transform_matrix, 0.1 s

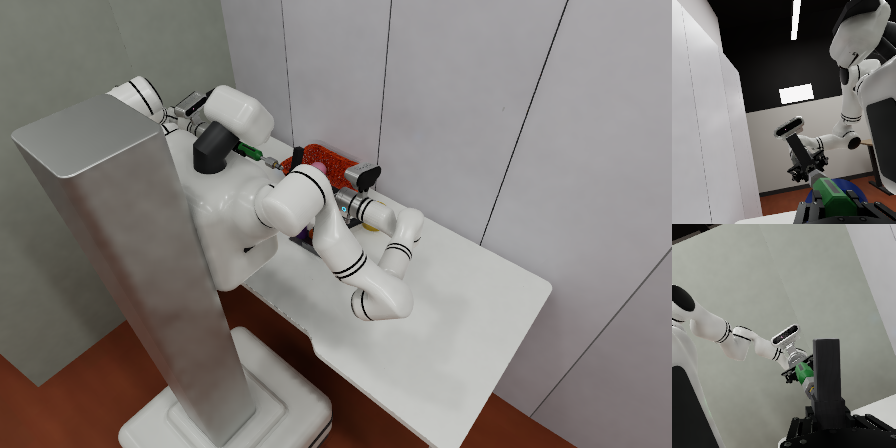R 218 -4 319, -2 100 -2, 94 1 -34, 28. L 217 172 325, -1 -99 11, -98 -1 -18, 28. Camera -392 -618 1027, 55 43 -72, 62 -79 0
right matrix: 0.344 0.939 -0.020 0.218 0.023 0.013 1.000 -0.004 0.939 -0.344 -0.018 0.319; gripper: 0.028
left matrix: -0.180 -0.984 -0.006 0.217 0.112 -0.014 -0.994 0.172 0.977 -0.179 0.112 0.325; gripper: 0.028

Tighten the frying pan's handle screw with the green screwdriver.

right matrix: 0.344 0.939 -0.020 0.218 0.022 0.013 1.000 -0.004 0.939 -0.345 -0.016 0.319; gripper: 0.000
left matrix: -0.188 -0.982 -0.007 0.215 0.112 -0.015 -0.994 0.156 0.976 -0.188 0.113 0.324; gripper: 0.001
